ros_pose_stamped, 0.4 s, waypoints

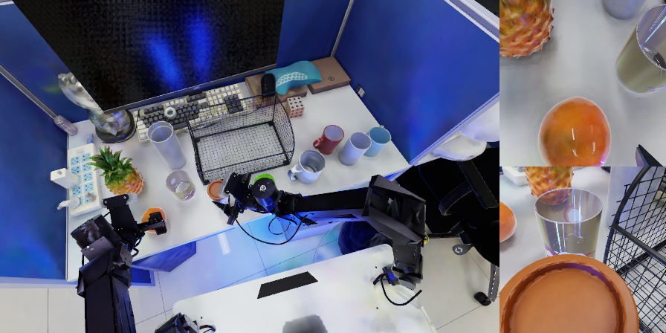R 342 146 82, 52 78 -35, 83 -55 1, 58. L 308 371 116, 66 -7 -75, -2 -100 7, 87. Camera 67 120 773, 44 -11 -89, -24 -97 0
right_pose: {position: {x: 0.3420, y: 0.1464, z: 0.0818}, orientation: {x: -0.722, y: -0.391, z: -0.504, w: 0.269}}
right_gripper: {position: 0.0583}
left_pose: {position: {x: 0.3076, y: 0.3705, z: 0.1159}, orientation: {x: 0.935, y: 0.003, z: 0.352, w: 0.038}}
left_gripper: {position: 0.0870}

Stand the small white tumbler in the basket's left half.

right_pose: {position: {x: 0.3416, y: 0.1451, z: 0.0979}, orientation: {x: -0.723, y: -0.391, z: -0.503, w: 0.268}}
right_gripper: {position: 0.0169}
left_pose: {position: {x: 0.3075, y: 0.3705, z: 0.1156}, orientation: {x: 0.935, y: 0.003, z: 0.352, w: 0.038}}
left_gripper: {position: 0.0878}
